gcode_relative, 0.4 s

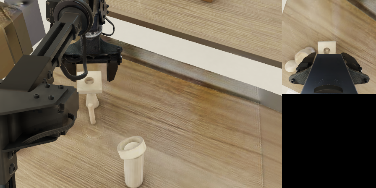R 379 137 97, 0 7 -100, 51 -86 -6, 51. Camera 2 -140 574, 59 28 -76, 44 -90 0

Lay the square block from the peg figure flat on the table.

G91 G1 X8.9 Y8.6 Z-6.8 A0.3 B-0.9 C0.4 S51.4
